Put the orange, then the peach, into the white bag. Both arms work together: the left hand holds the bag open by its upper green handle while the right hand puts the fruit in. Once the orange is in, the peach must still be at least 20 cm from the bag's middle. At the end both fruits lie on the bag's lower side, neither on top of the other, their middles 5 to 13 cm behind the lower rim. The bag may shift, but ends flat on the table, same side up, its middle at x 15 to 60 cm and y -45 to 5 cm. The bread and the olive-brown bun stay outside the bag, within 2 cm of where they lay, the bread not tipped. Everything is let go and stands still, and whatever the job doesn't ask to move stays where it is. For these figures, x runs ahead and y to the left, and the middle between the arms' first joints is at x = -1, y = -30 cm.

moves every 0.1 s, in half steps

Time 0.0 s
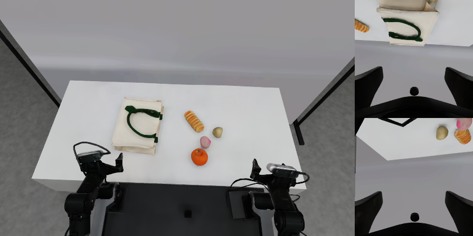C559 R589699313509544589401493513100 L435705325506553585400506503099

R501516516497500500500 L500498514497500500461
R501532530492500500500 L500496528494500500461
R495556552489494500500 L500498558486500500474
R489568566486490500500 L501498582483500500494
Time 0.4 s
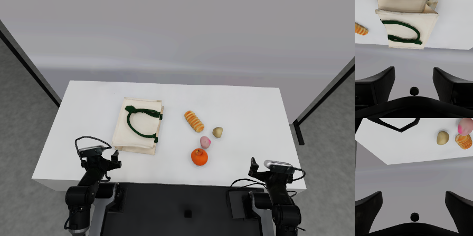C559 R589706318509549587401494513100 L435706330506559581400506503061

R459572579484470498500 L501506605480498500500
R431568584486454497500 L501510616480498500500
R397560575489438494500 L499516623477498500500
R376556562493432493500 L499520626479498501500
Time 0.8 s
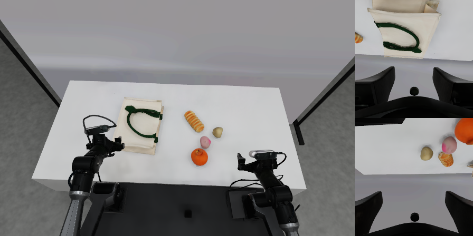C559 R580716329491557582400495493100 L435709345505570572400506501061

R361552540494434500500 L498526624479496501500
R355550523494438506500 L499530623479496501500
R356550506488450514500 L498538622480496502500
R357552496483460520500 L498544619480498502500
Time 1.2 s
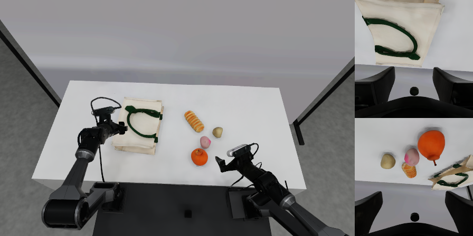C559 R554727334459562567411491454100 L434717366502581558400504499061

R363562491478478524500 L499554615480498502500
R369572488474492525500 L501560610480498502500
R401586496479512515500 L500568603482496504500
R431596506486528505500 L501574596482496504500
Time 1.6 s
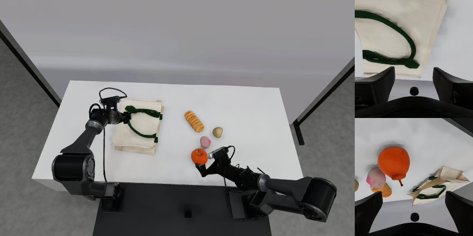C559 R534741331449568554416474453100 L434729382500589546400501497061

R471598516504538490500 L503576583484498504500
R497592523520542481500 L503574572489498503500
R521566527533538477500 L503564558491498503500
R532544527539532477500 L505554548493498501500
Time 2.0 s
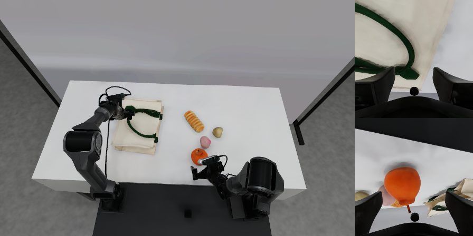C559 R533757332469568567406489468100 L434742392498593537400499496061

R529522522534520481500 L505540540494500500500
R524508516530514485500 L505532531
R514500512519508493500 L505518523
R507498507511504497500 L503506514
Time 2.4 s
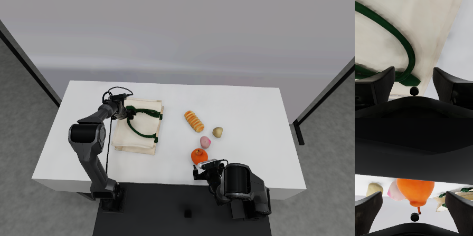C559 R537759334479560577403500474100 L434748395497594534400499496061

R501498504 L503498511
R501498504 L503496511
R501498504 L503496511
R501498504 L501496510
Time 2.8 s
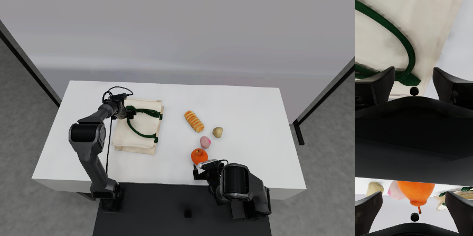C559 R537759334479559578403501474100 L434747396497594535400499496061

L501496507
L501498504
hold
hold
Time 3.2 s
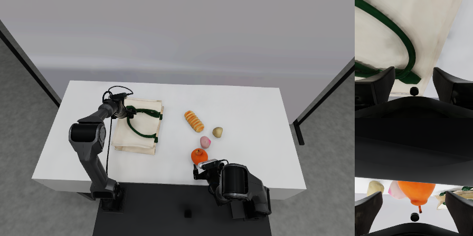C559 R537759335480558579403501474100 L434747397497593536400499496061

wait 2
R494512511 L500518506499500501500
R488524522 L498538510
R481536538 L497556514
R475542546 L495566515499498501500
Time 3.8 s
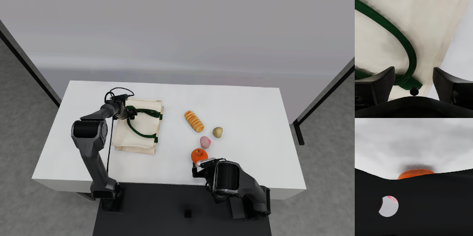C559 R536763339481558579403502476100 L434753399498594535400499497061

R477540551 L496568513
R479538551 L493566510
R482530542 L494554508
R485524534 L494544506
